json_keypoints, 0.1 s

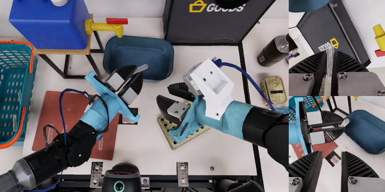R 239 -77 415, 42 64 -64, 70 -68 -23, 29. L 319 2 355, 82 -52 -23, 56 66 50, 9. Camera 112 -23 849, 28 0 -96, 0 -100 0
{"right": {"points": [188.2, -153.9, 491.7, 221.6, -60.0, 420.6, 255.7, -93.1, 409.6]}, "left": {"points": [220.1, 64.4, 382.0, 326.9, 11.3, 361.9, 310.7, -7.7, 347.3]}}

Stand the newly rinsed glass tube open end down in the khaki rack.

{"right": {"points": [194.7, -139.2, 487.1, 227.5, -41.8, 420.2, 263.4, -74.8, 408.6]}, "left": {"points": [181.9, 75.0, 379.4, 275.9, 3.1, 357.2, 263.6, -6.4, 344.7]}}
